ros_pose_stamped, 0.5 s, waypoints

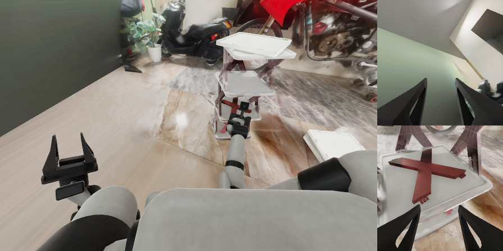R 630 -229 223, 85 -33 -42, -36 -93 1, 62. L 255 361 488, 57 -4 82, 52 -75 -40, 46. Base. Camera 64 58 733, 70 2 -71, 2 -100 -1
right_pose: {position: {x: 0.6302, y: -0.2294, z: 0.2234}, orientation: {x: 0.828, y: -0.151, z: 0.530, w: 0.104}}
right_gripper: {position: 0.0619}
left_pose: {position: {x: 0.2551, y: 0.3614, z: 0.4880}, orientation: {x: -0.273, y: 0.123, z: -0.896, w: 0.328}}
left_gripper: {position: 0.0456}
base: {forward: 0.0000, left: 0.0000, turn_left: 0.000}

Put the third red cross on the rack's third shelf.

right_pose: {position: {x: 0.5995, y: -0.3480, z: 0.2377}, orientation: {x: 0.822, y: -0.189, z: 0.518, w: 0.140}}
right_gripper: {position: 0.0623}
left_pose: {position: {x: 0.2555, y: 0.3620, z: 0.4872}, orientation: {x: -0.277, y: 0.127, z: -0.896, w: 0.325}}
left_gripper: {position: 0.0467}
base: {forward: 0.0006, left: -0.0006, turn_left: -0.001}
